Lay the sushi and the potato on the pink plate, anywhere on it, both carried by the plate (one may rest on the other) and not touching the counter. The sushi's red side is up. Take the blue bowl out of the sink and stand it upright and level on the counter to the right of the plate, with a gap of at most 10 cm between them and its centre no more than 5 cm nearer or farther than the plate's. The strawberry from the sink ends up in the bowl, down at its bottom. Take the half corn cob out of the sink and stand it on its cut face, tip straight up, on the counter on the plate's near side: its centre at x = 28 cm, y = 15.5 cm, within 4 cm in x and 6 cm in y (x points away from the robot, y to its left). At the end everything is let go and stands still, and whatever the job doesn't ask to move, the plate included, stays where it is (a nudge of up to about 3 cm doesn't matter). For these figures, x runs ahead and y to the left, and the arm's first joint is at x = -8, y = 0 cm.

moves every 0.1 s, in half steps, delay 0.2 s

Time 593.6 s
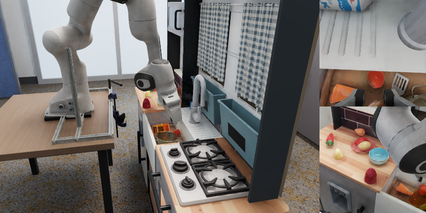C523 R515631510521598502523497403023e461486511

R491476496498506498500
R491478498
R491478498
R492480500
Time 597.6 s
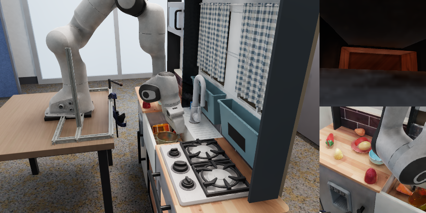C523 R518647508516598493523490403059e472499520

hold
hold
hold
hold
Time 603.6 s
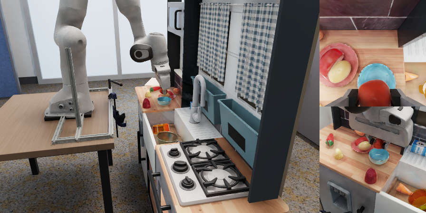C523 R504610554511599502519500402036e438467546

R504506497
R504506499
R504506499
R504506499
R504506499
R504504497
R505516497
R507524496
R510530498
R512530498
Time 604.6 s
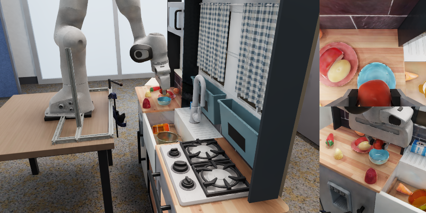C523 R504610554511599502519500402036e438467546

R514528499
R514526499
R516524499
R516522499
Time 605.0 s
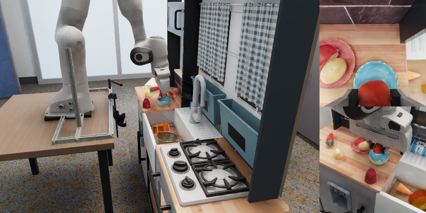C523 R503614553509600502518500402036e442470546

R516516499
R514510499
R513506502501498494500
R513502502501498494500
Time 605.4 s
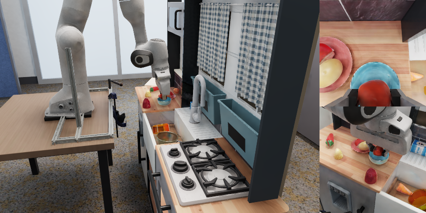C523 R504617553509600502518500402036e445471546

R511500502
R510500500
R508502500
R506502499
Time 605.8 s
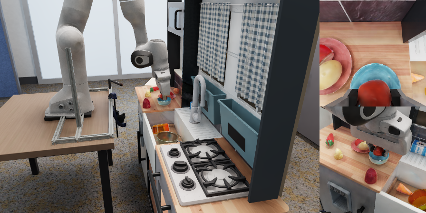C523 R504617553510599502518500402036e445472546

R504502499
hold
hold
hold
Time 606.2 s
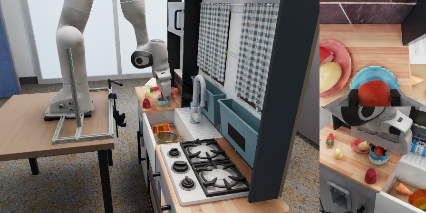C523 R505618553512599502519500402036e446472546

hold
R500498500500500500514
R500498500500500500510
R491462504
R481426508498500502500
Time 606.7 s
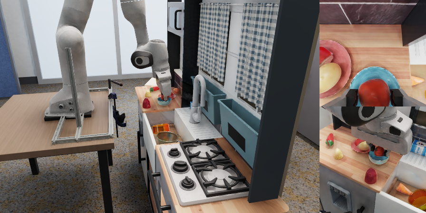C523 R505618553512599502519500402041e446472546

R459396521499500504500
R432378536502502508500
R402376551504504509500
R382384553506506509500
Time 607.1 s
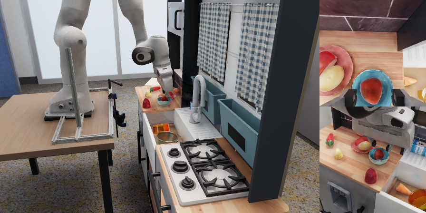C523 R507611554512599500521497402044e439469547

R397418535506506509500
R421450514506506507500
R447476499504506507500
R462490493501506506500
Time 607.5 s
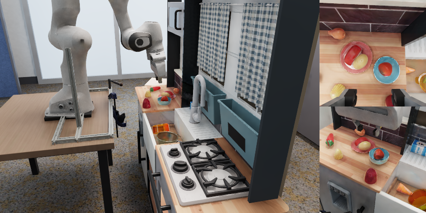C523 R497596562511599500521498402044e423460538

R470498494499504506500
R473498497499504504500
R477496499
R484494501
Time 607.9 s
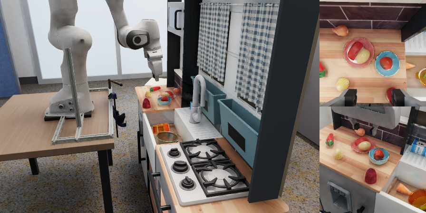C523 R494595561510600501520499402044e419459534

R492494500
R498496500
hold
hold
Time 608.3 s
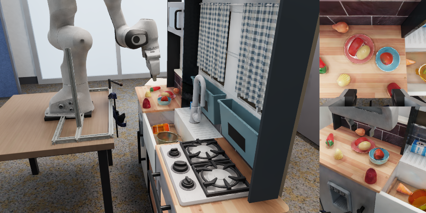C523 R491594561508600501519500402044e417458532

hold
hold
hold
hold
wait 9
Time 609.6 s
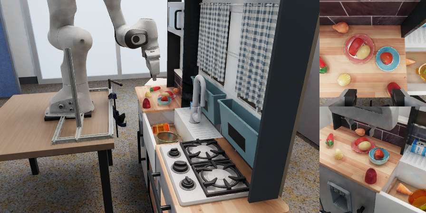C523 R491594561508600501519500402044e417458532

hold
R504498501
R504498501
hold
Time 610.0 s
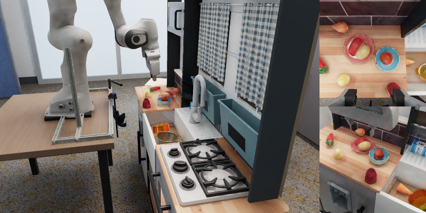C523 R491594561508600501519500402044e417458532

done
